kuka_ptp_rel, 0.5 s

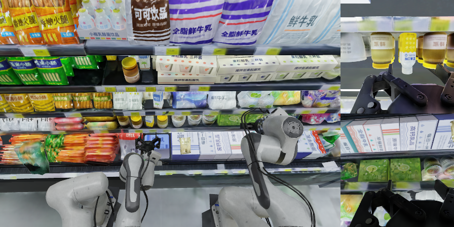R joints -4 -63 -6 -161 -4 127 -9, 350 -425 605, 48 -1 -88, -3 100 -2, 87. L joints 20 -84 -109 -170 4 187 -112, 373 122 388, 97 9 -21, -9 100 0, 88. Camera -134 -28 1462, 52 2 -85, 7 -100 2

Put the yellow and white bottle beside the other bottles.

L: PTP_REL {A1 13.45, A2 -7.25, A3 -1.28, A4 2.79, A5 -0.47, A6 15.14, A7 -0.34}
L: GRIP(65.6)
